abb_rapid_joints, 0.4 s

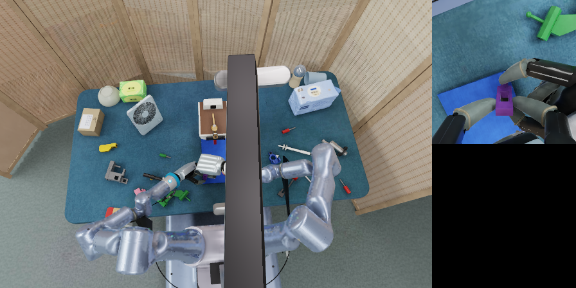R joints 55 -92 23 -99 123 -18 125, 284 49 91, -13 11 -99, 35 94 6, 17, tips 3 78 130, 5 120 137, -7 87 84, -25 86 81, -44 91 80. L joints -10 -99 -39 -96 29 6 51, 277 52 63, -39 -80 -45, 91 -30 -27, 16, tips -1 73 134, 1 114 141, 11 83 87, 29 84 82, 48 90 80. Camera -38 22 1253, 37 -2 -93, -8 -100 -1
T_ROB_R: MoveAbsJ [54.9,-91.5,23.4,-98.7,123.1,-18.3,125.1], vmax, fine, tool0;
T_ROB_R: g_MoveTo 16.7;
T_ROB_R: Set_thumb [2.9,78.4,129.7];
T_ROB_R: Set_index [5.3,120.2,136.6];
T_ROB_R: Set_middle [-6.9,86.8,83.8];
T_ROB_R: Set_ring [-25.1,86.2,80.7];
T_ROB_R: Set_little [-44.3,91.0,80.2];
T_ROB_L: MoveAbsJ [-9.9,-99.0,-38.9,-96.3,28.5,5.8,51.0], vmax, fine, tool0;
T_ROB_L: g_MoveTo 15.8;
T_ROB_L: Set_thumb [-0.6,72.9,134.3];
T_ROB_L: Set_index [1.2,114.2,141.3];
T_ROB_L: Set_middle [11.1,82.8,87.0];
T_ROB_L: Set_ring [29.0,83.6,82.3];
T_ROB_L: Set_little [47.7,89.6,80.0];

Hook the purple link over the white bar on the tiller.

T_ROB_R: MoveAbsJ [54.9,-91.5,23.4,-98.7,123.2,-18.4,125.0], vmax, fine, tool0;
T_ROB_R: g_MoveTo 0.0;
T_ROB_R: Set_thumb [2.9,78.2,129.8];
T_ROB_L: MoveAbsJ [-10.2,-98.2,-39.2,-96.3,27.8,4.9,50.3], vmax, fine, tool0;
T_ROB_L: g_MoveTo 23.5;
